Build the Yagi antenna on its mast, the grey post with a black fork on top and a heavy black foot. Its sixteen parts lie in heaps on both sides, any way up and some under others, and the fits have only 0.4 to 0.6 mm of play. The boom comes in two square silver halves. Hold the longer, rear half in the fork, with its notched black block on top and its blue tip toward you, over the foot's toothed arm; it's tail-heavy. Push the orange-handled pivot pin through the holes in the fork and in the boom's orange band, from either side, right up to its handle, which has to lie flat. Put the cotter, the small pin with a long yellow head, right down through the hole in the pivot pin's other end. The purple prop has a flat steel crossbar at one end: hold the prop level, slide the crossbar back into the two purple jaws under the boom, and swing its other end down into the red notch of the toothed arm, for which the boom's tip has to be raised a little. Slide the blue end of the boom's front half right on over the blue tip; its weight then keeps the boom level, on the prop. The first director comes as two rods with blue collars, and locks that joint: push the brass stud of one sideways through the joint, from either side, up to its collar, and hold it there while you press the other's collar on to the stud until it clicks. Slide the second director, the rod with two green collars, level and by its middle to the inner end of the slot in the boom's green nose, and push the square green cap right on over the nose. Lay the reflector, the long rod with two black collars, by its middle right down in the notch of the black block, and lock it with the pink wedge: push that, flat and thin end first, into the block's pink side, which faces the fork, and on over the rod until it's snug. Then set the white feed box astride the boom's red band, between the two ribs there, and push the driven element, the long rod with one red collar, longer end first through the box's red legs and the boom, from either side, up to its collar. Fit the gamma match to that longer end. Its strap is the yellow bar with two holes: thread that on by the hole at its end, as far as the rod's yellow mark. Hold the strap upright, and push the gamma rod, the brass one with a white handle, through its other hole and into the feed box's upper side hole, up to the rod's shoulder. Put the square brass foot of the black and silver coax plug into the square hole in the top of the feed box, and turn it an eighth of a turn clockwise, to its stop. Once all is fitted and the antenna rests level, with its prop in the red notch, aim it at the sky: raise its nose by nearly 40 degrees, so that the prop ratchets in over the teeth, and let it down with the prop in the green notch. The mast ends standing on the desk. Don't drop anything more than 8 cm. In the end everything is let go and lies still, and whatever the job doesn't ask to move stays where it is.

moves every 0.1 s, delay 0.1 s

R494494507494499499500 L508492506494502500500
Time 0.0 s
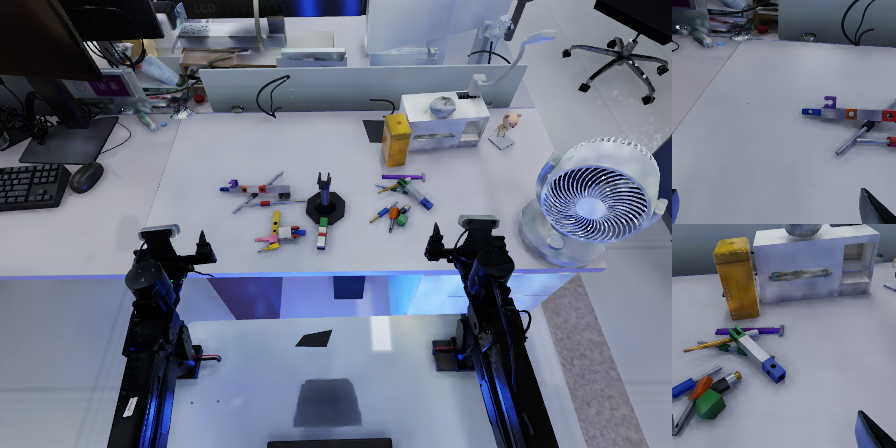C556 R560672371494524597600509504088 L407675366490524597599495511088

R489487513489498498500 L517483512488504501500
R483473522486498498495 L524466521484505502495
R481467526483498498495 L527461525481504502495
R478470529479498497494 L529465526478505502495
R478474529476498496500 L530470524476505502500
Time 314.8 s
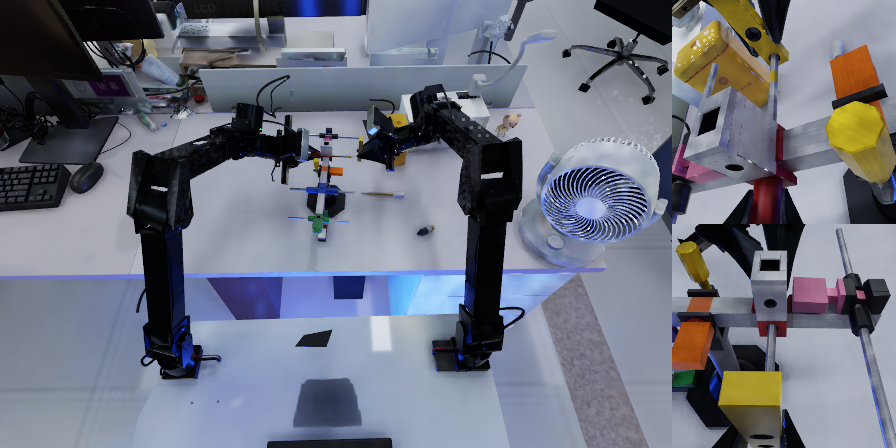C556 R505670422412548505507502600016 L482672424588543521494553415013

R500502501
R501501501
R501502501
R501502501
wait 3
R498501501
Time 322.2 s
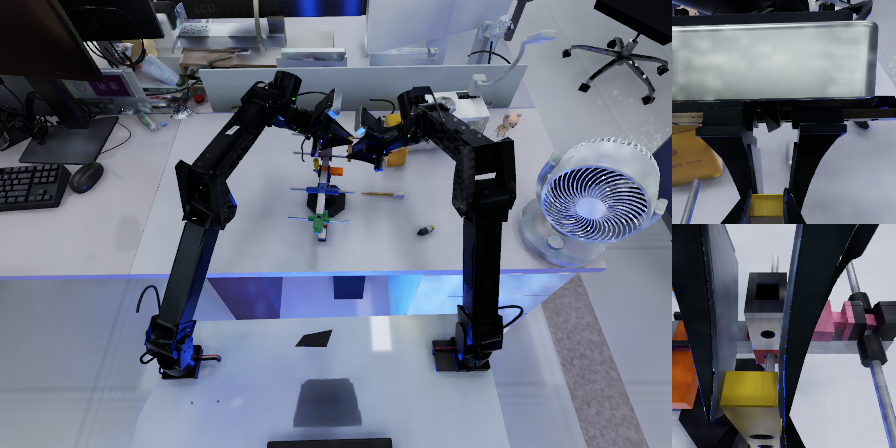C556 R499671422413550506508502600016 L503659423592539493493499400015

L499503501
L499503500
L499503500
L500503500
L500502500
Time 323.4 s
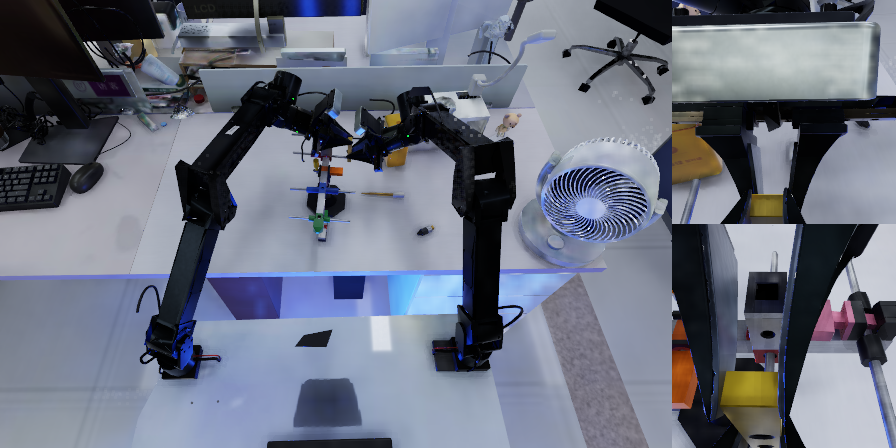C556 R499671422413550506508502600016 L503659423592539493493499400015

hold
R500498500500500501516
R500499500500500501516
R500499500500500500514
R504510500498502495500 L500496500
R505513499497503495500 L500492500501501497490
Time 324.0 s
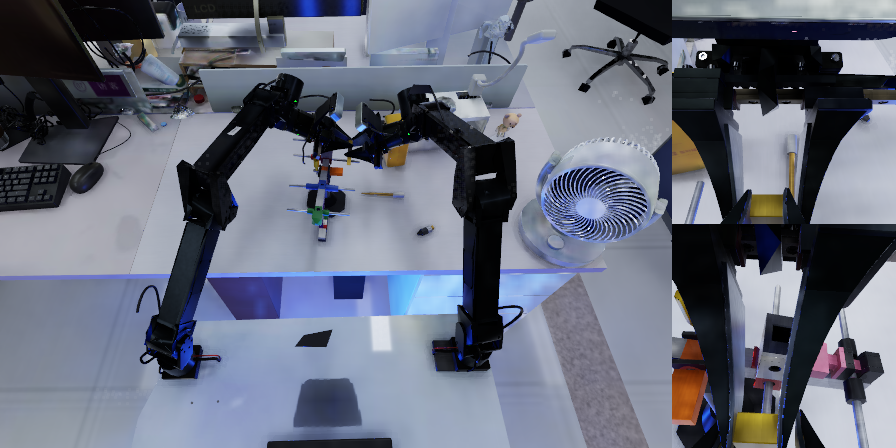C556 R498668422411546505506500600031 L503662422590542493494497400015

R504510500498502496500 L500492500501501497490
R502507500498501498500 L500492500501501497490
R501503500 L501493500
R500503500 L501494500
R509498499 L501495500
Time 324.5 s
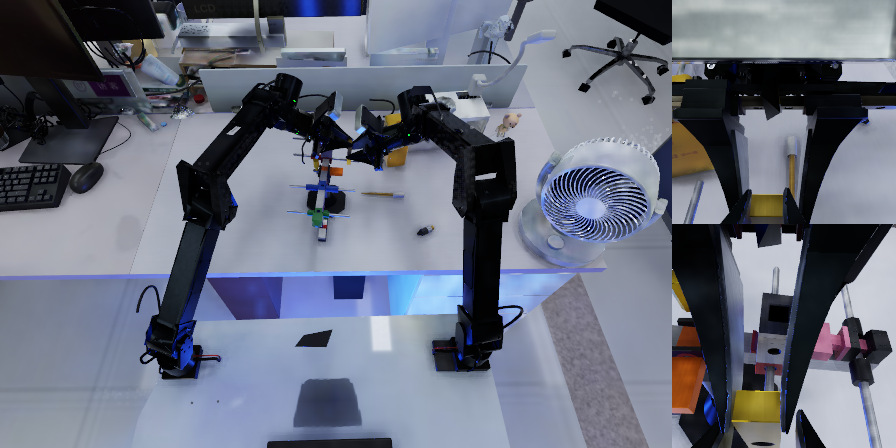C556 R499669422413548506507501600031 L503661423591540493493497400015

R518493499 L501496500
R530495499500501497500 L501498499
R536497497501501495500
R532500496501501494500
R531504496502501492500
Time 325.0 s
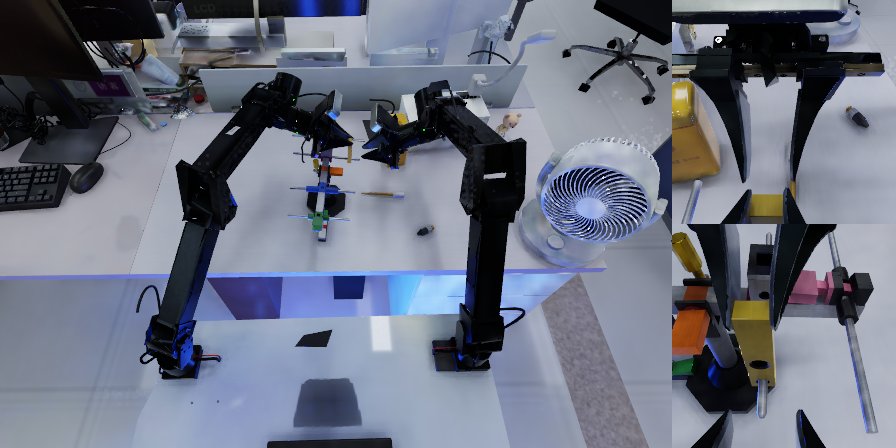C556 R512669423416553508510502599031 L503660423592539493493498400015

R532510495502501491500
R533512493501501490500
R533518492500500491505
R530522491499499491505
R527524490499499492500
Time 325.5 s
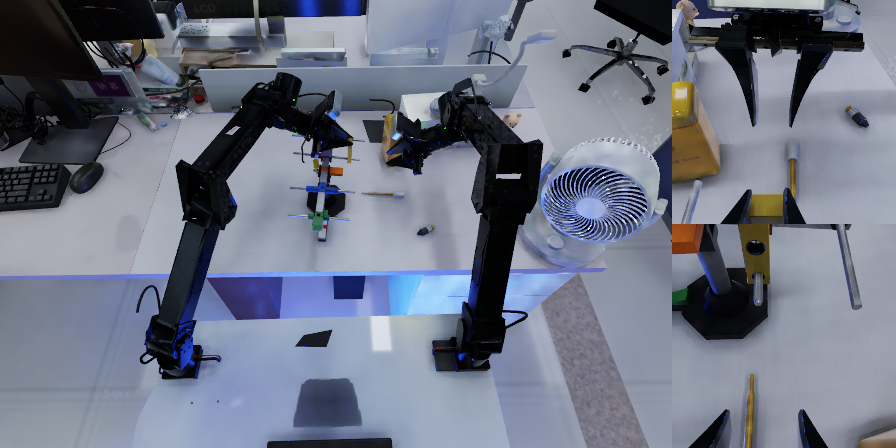C556 R527676421425565510512498599034 L503660423592539493493498400015

R524526489498499493500
R521525489498498494500
R517522490498498495500
R514519491498499496500
R509513493
